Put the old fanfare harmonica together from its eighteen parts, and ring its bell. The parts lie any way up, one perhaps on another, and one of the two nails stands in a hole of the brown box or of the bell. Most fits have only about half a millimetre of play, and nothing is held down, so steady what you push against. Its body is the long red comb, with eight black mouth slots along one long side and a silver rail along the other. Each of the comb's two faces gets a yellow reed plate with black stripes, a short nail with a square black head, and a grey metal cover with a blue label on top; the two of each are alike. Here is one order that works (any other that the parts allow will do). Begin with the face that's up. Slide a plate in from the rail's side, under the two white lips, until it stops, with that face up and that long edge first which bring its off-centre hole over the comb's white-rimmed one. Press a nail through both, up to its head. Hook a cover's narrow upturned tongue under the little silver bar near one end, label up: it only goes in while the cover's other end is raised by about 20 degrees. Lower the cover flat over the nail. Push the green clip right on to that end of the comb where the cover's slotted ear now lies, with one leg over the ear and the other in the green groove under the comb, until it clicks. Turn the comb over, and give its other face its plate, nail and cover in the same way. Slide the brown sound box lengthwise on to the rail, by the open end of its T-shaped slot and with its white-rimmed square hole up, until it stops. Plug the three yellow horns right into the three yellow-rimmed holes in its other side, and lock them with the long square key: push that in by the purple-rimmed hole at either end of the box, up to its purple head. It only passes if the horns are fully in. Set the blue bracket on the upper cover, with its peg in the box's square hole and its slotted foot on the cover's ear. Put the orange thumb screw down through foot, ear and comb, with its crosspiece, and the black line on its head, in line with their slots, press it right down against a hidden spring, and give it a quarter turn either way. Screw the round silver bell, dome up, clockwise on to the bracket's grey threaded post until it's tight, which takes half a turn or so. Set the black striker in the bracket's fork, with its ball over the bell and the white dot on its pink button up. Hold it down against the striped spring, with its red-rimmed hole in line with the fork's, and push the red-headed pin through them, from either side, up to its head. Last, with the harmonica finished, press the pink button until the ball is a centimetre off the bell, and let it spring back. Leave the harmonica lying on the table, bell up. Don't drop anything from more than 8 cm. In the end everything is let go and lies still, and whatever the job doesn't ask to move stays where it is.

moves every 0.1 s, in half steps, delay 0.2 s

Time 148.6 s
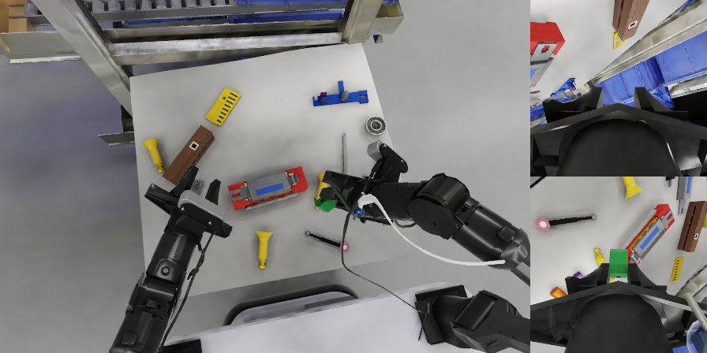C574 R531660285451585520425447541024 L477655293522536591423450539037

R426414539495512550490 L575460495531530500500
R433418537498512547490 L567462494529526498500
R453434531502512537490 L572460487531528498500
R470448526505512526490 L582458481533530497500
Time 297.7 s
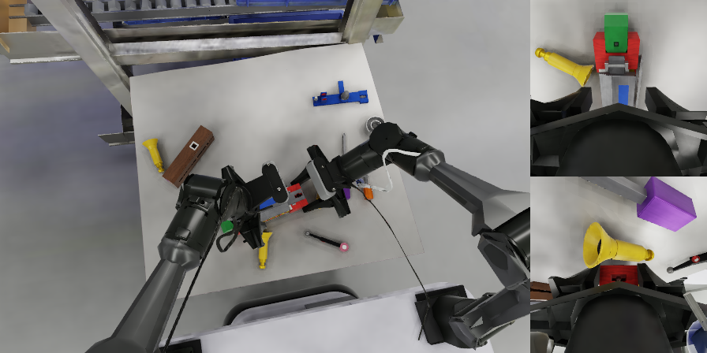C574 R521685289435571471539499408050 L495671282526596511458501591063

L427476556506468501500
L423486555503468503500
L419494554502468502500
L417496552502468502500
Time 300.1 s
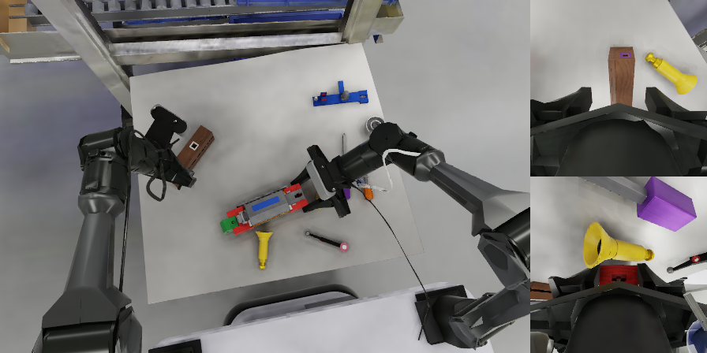C574 R521685289435571471539499408050 L455673303515597521416501554063

L492502500
L494500501
L496498501
L498496500
L498496500
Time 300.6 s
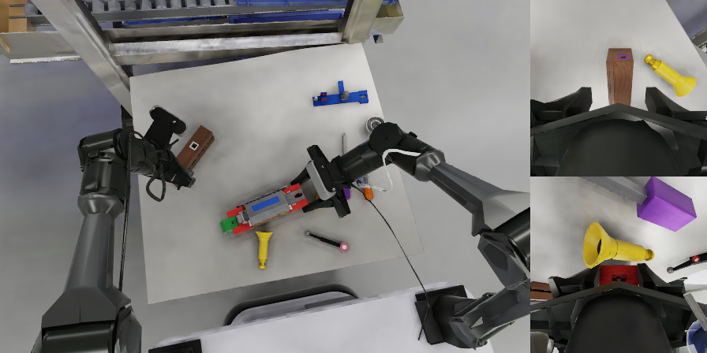C574 R521685289435571471539499408050 L454674303515597521415501553063

hold
hold
hold
hold
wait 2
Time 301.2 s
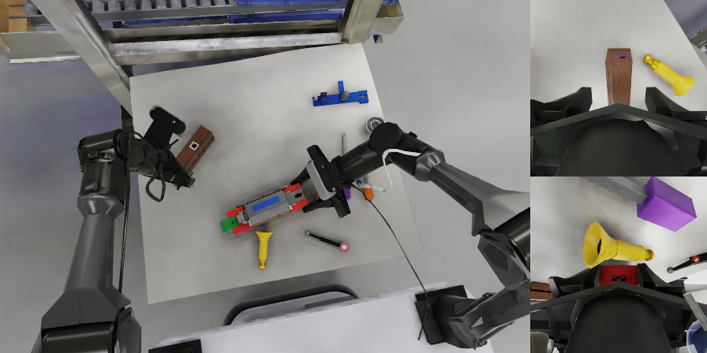C574 R521685289435571472539499408050 L454674303514597522415500553063

hold
L502514500498500502483
L503528503496502501483
L507536504496502501491
L512540503496502499500
L512542503
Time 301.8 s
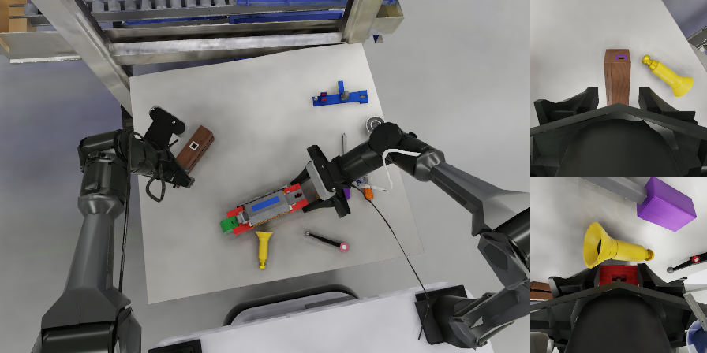C574 R521685289435571472539499408050 L453675304513597522415500553047

L511540504
L511538504
L512538503
L512530503
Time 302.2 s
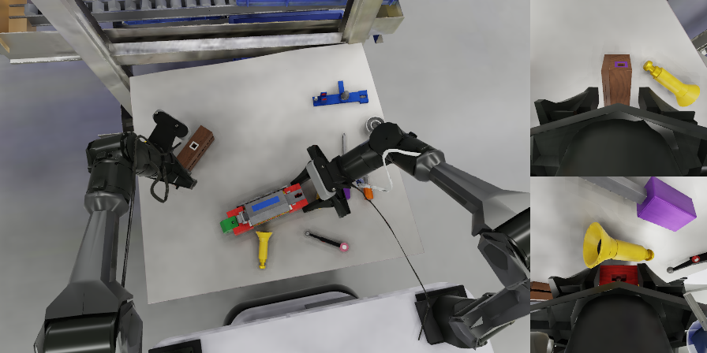C574 R521685289435571472539499408050 L453681304513597521415500553047

L514526503
L514524501
L514526501
L512522501
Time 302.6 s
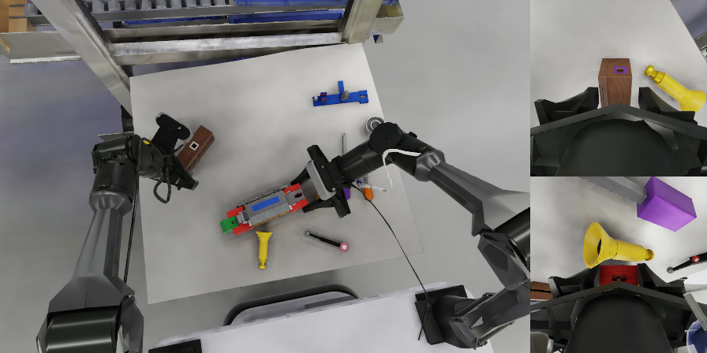C574 R521685289435571472539499408050 L454684304513597521415499553047

L508522502498500498500
L506522501
L506520501501500496500
L506516499
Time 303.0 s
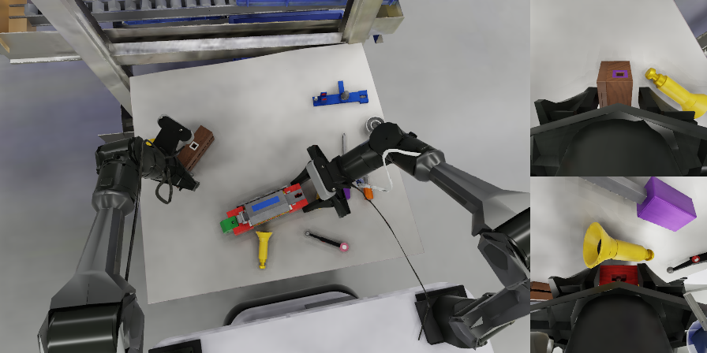C574 R521685289435571472539499408050 L453686304512597522415499553047

L508512500
L506508499
L506508501
L506508501
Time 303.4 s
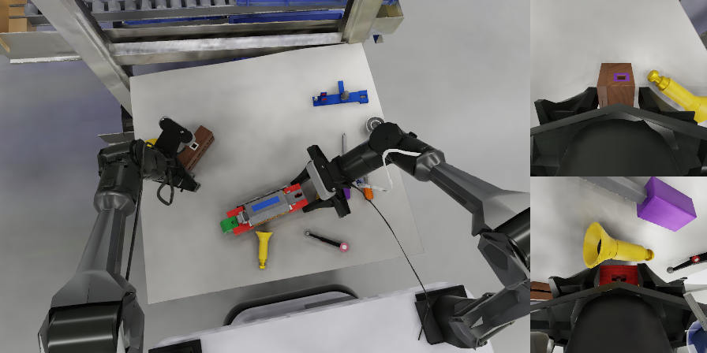C574 R521685289435571472539499408050 L454687304513597522415499553047

L504506499
L504506499
hold
hold
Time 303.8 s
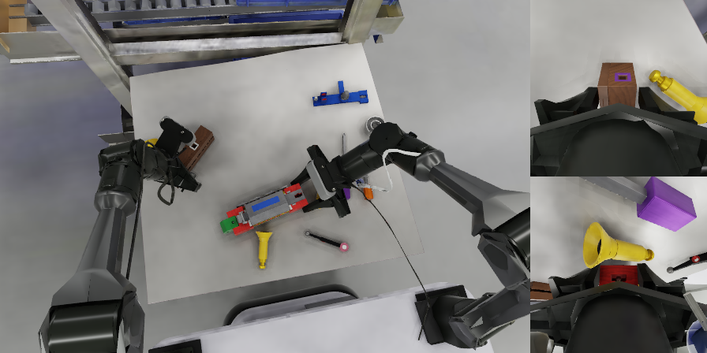C574 R521685289435571472539499408050 L454688304514597522415500553047

hold
hold
hold
L500500500500500500460
L500500500500498500460
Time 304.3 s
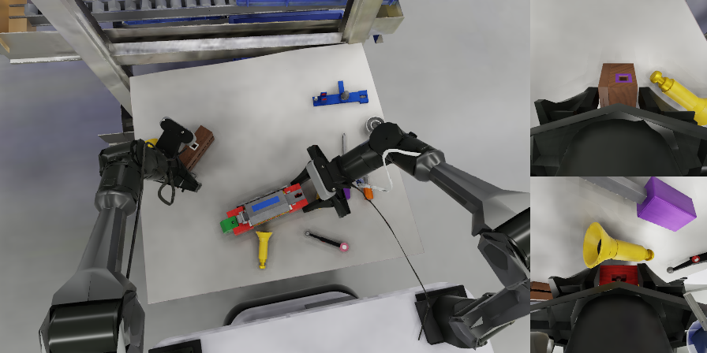C574 R521685289435571472539499408050 L455688304514597522415500553047

L500500500500500500468
L500500500500500500470
L498500500500500502469
L500500500500500500469
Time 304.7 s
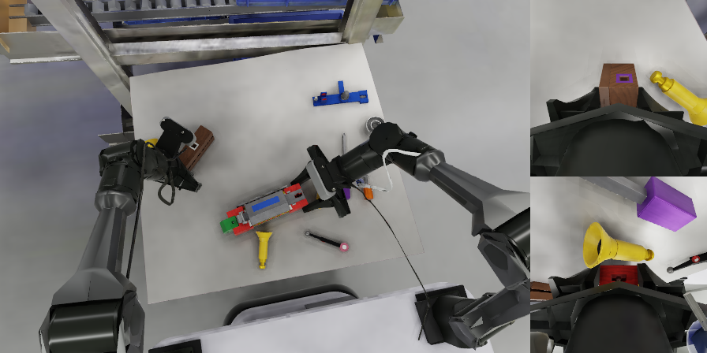C574 R521685289435571472539499408050 L455688304514597522415500553032

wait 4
L499472496
L498444491500504502490
L501442467498518502490
L502446453502530502490
L502464443503540503490
L504484433500542502490
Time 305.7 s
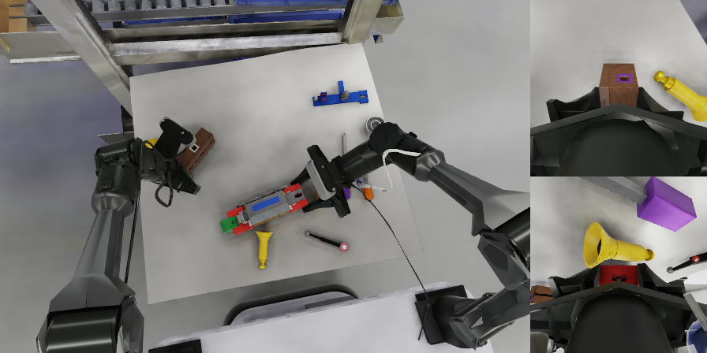C574 R521685289435571472539499408050 L455683301515597519419501559032

L507498428498542500490
L510502426498542498490
L508500451500528498490
L509502457501526496490
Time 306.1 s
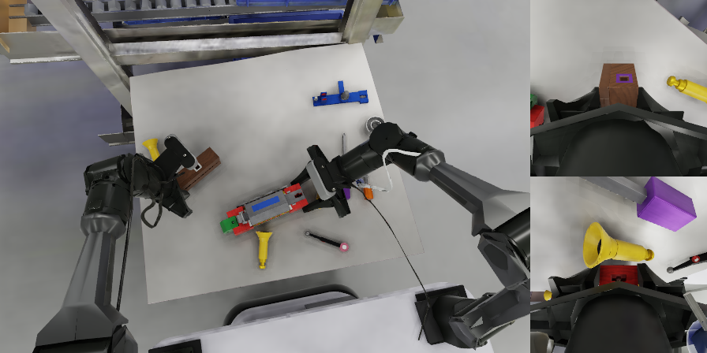C574 R521685289435571472539499408050 L456682289518597515436501576032

L508504461501522496490
L509504459501522496490
L507502469500516498490
L507502475501514496490
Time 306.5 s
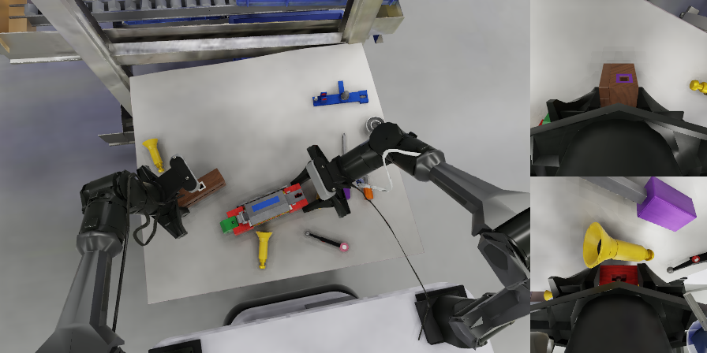C574 R521685289435571472539499408050 L457683282521597512447501585032

L507504479501512496490
L507504479499510496490
L506504481499510496490
L506504481499510496490
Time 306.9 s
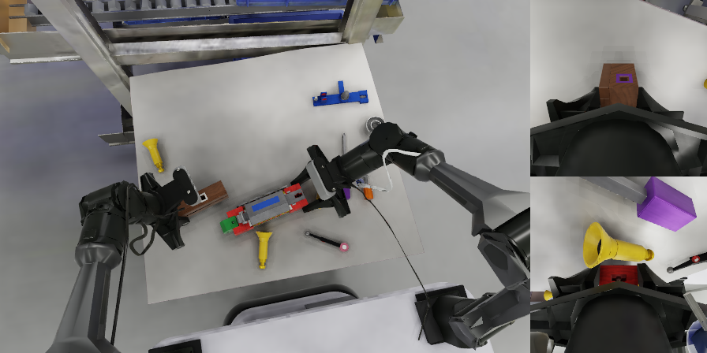C574 R521685289435571472539499408050 L457684279522597512454500589032

L506504481499510496490
L506504481497508495490
L505504487497504495490
L506502491
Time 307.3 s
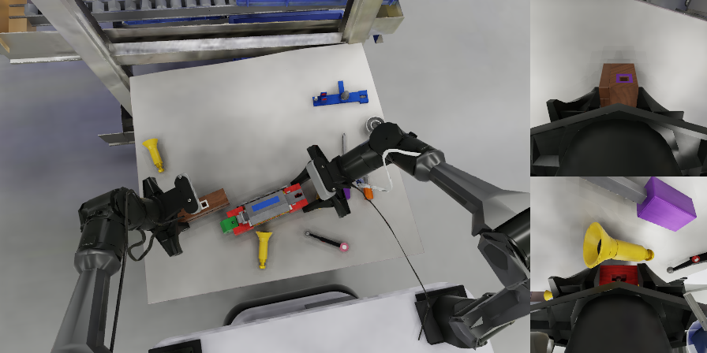C574 R521685289435571472539499408050 L457684276523597511459499591032

L506502493
L505500495
L505500495
L505500495
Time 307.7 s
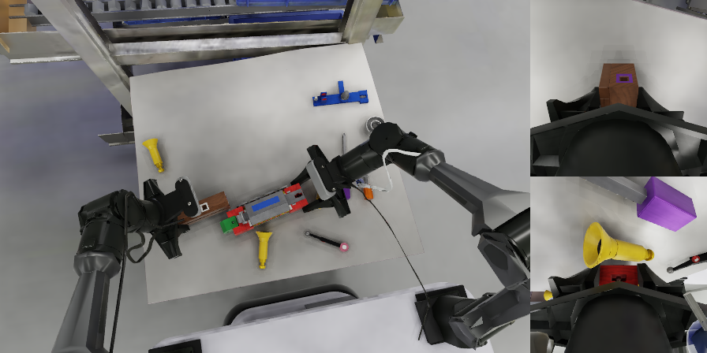C574 R521685289435571472539499408050 L458684276523597511460499592032

L503500497
L503502497
L503502497
L503502497
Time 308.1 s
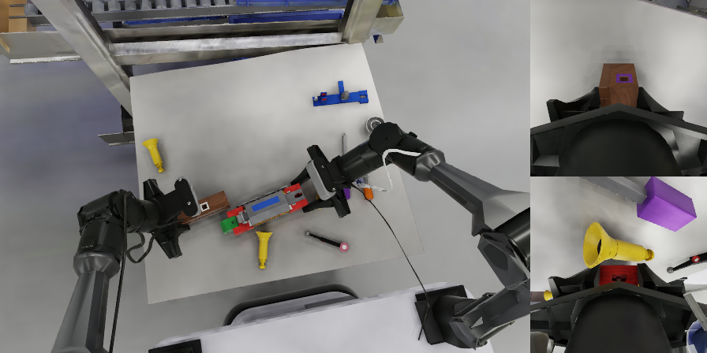C574 R521685289435571472539499408050 L458684276524596512459499591032

L501502496
hold
hold
hold
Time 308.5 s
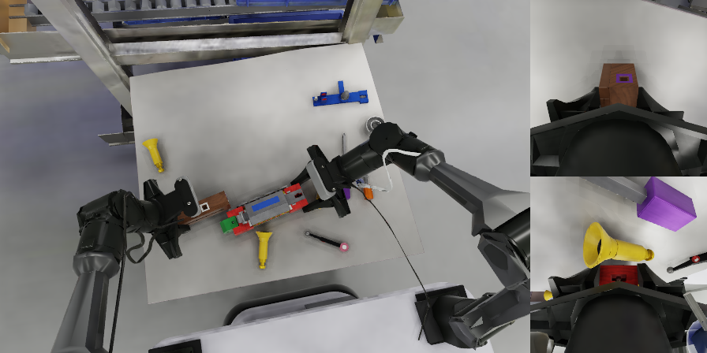C574 R521685289435571472539499408050 L458684276525596511459500591032

hold
L504506499
L507512497498502500490
L511516496
L513518499498504500490
L510514500
L512512501
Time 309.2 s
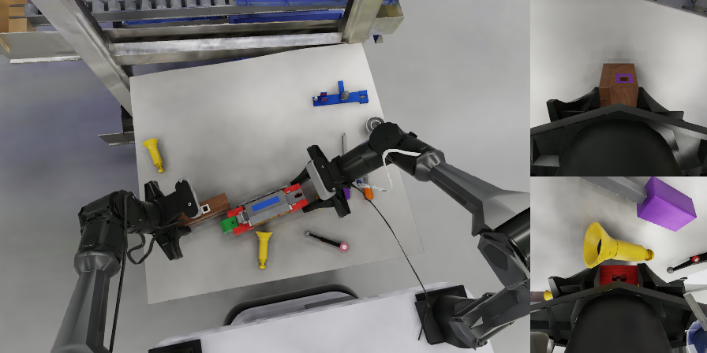C574 R521685289435571472539499408050 L459686275526596509460503591032

L512512501504500501490
L510510502
L506506501
L505500503
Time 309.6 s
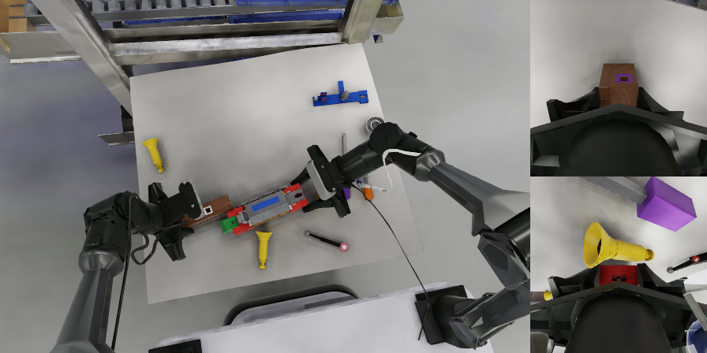C574 R521685289435571472539499408050 L460688274526596509460502592032

L503500503
L503500503
L503500503
L503500503
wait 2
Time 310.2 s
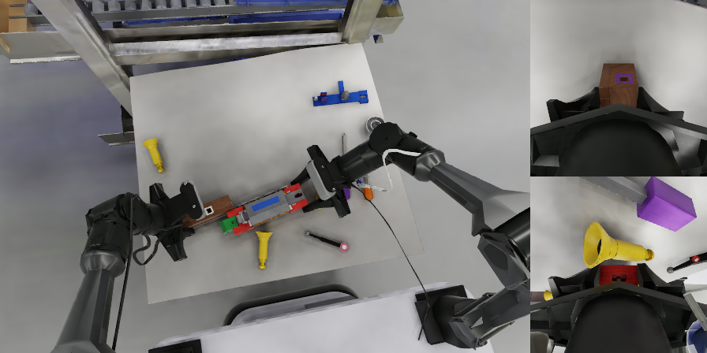C574 R521685289435571472539499408050 L460688275526596509460502592032

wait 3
L502498500
L503494503502500502490
L505494503
L505496503
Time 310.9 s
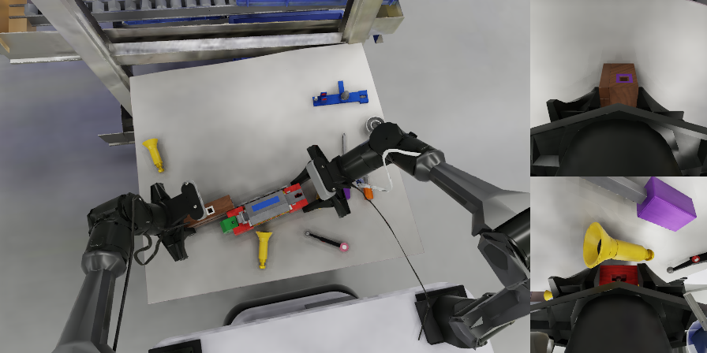C574 R521685289435571472539499408050 L461688275525596510461501592032

L503496505
L502496509
L505498505
L507502504500500500490
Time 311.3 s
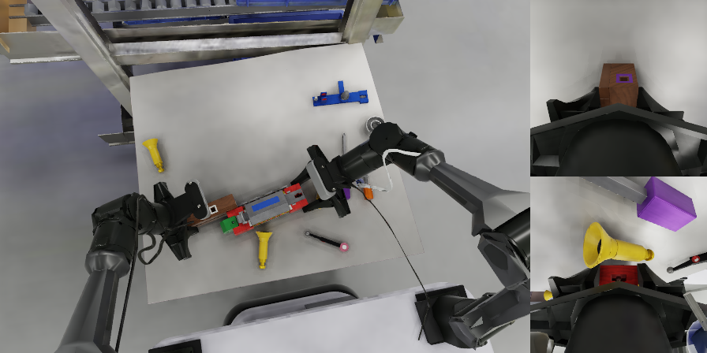C574 R521685289435571472539499408050 L462688275525596510460501592032

L503502503
hold
hold
hold
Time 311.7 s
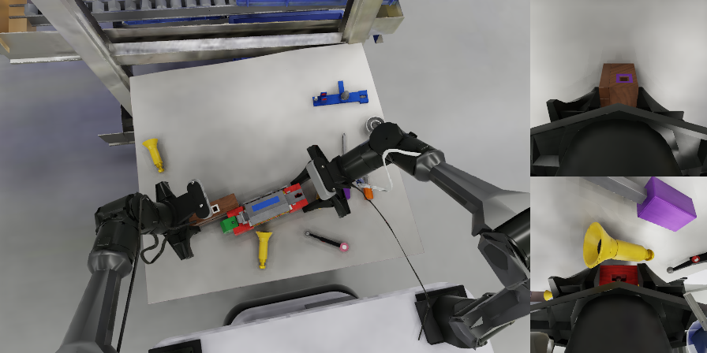C574 R521685289435571472539499408050 L463688276525596511460500592032

L502502500498500502490
L504502499496502501490
L505502503
L507500508500502502490
L509500508
L509500508
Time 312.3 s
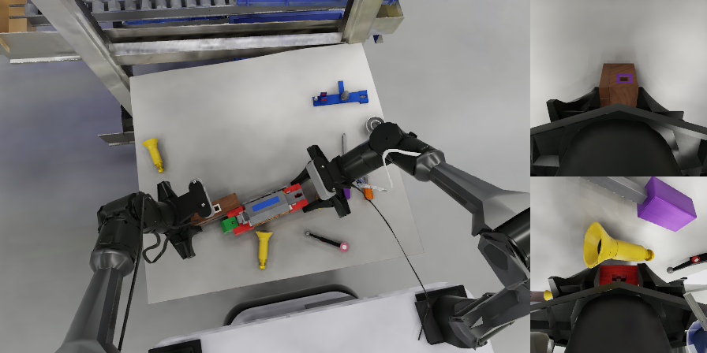C574 R521685289435571472539499408050 L464688276525596510460501592032

L510500508
L512498509500500500490
L513498507
L507498506
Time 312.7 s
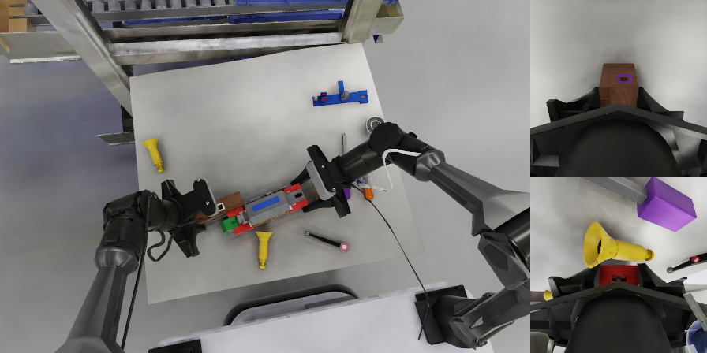C574 R521685289435571471540499408050 L466688277525596510460501592032

L503498505
L501498504
hold
hold
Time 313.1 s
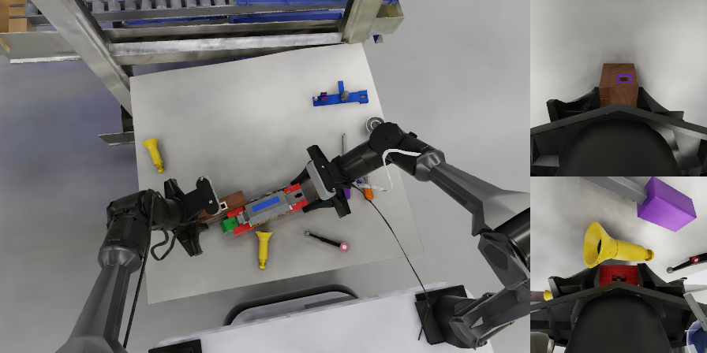C574 R521685289435571471540499408050 L467688277525596510459501591032

hold
hold
hold
hold
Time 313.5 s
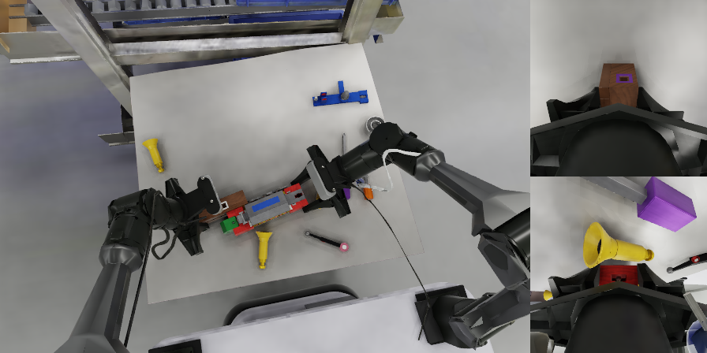C574 R521685289435571471540499408050 L467688277525596510460501592032

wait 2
L500498502
L503498505502500500490
L509498506
L512500509
L516500510
L518500510
L518500510
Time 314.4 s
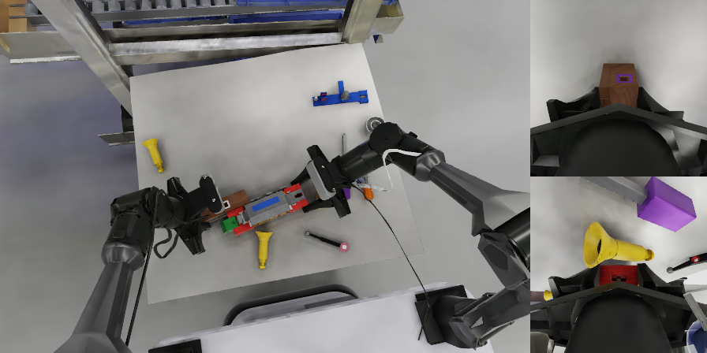C574 R521685289435571471540499408050 L469688278525596510460501592032

L518500510
L518500510
L513500507
L507500504
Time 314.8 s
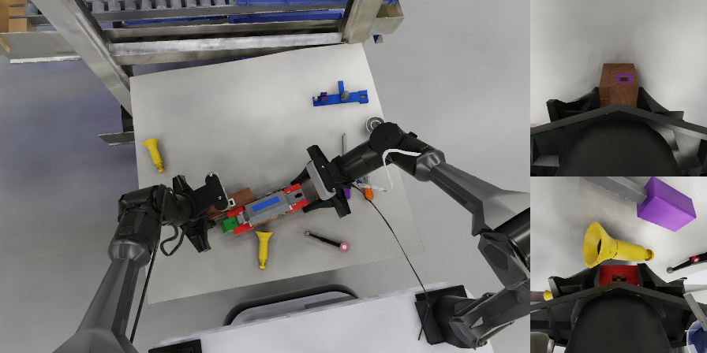C574 R521685289435571471540499408050 L472688279525596510460501592032

L503500503
L503500503
L503500503
L503500503
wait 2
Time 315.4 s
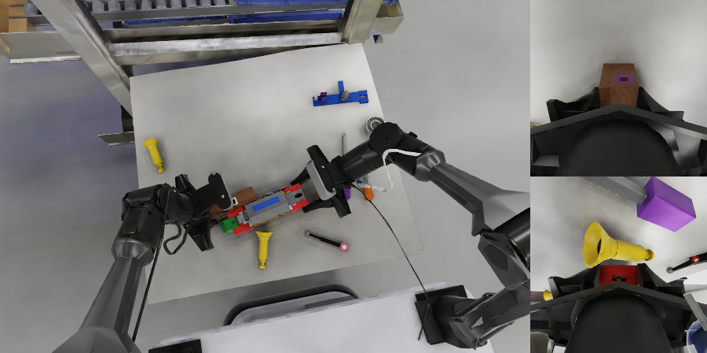C574 R521685289435571471540499408050 L472688279525596510460501592032

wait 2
L498500500500500500514
L496500499500500500514
L498500500500500500512
hold
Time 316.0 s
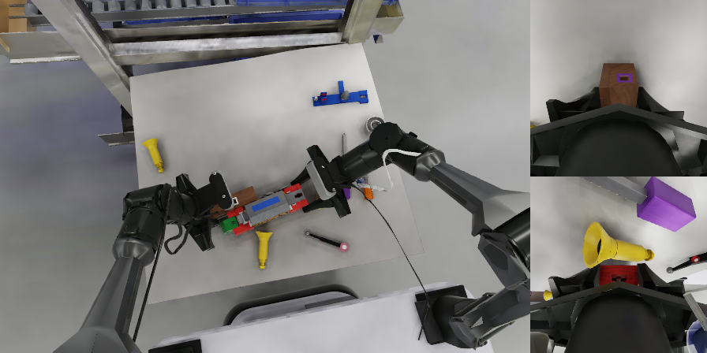C574 R521685289435571471540499408050 L473688280525596510460501592043

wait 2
L494490499
L493480496
L491472496
L489468494
L487466493
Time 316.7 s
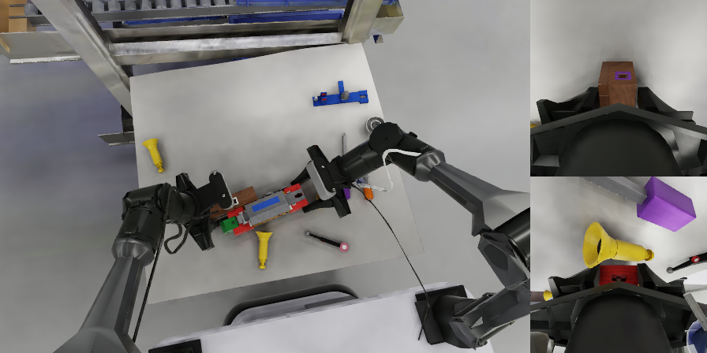C574 R521685289435571471540499408050 L473686280525596511460500592044

L485464495
L487456495506498501500
L486450497510498500500
L482436496518496500500
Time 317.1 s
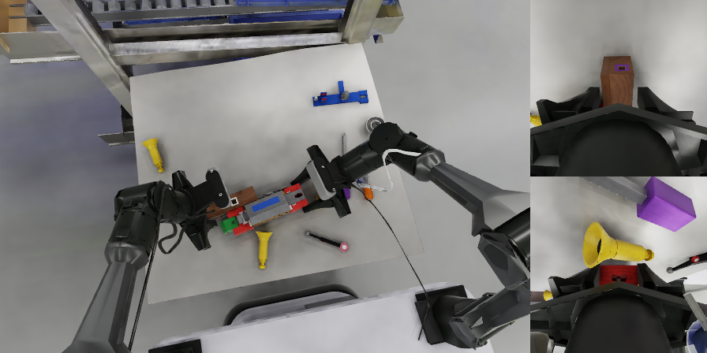C574 R521685289435571471540499408050 L472680280526596511461499592044

L477424495522498501500
L455440488522498503500
L437464480519498506500
L443514482505498505500
